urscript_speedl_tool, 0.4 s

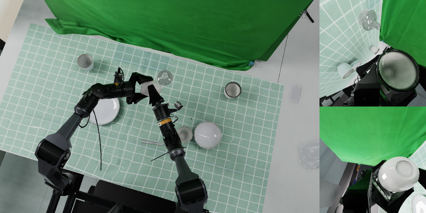R -27 1077 276, -35 -10 93, 6 99 13, 94. L -51 1081 290, 84 48 24, 24 -74 63, 74. Camera 1299, 0 98 19, 100 0 0

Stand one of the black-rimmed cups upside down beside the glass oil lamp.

speedl(in_tool([-0.001, 0.001, 0.000, 0.00, 0.00, 0.00]), a=5) # right
rq_move(12) # right
speedl(in_tool([0.000, 0.000, 0.000, 0.00, 0.00, 0.00]), a=5) # left
rq_move(169) # left
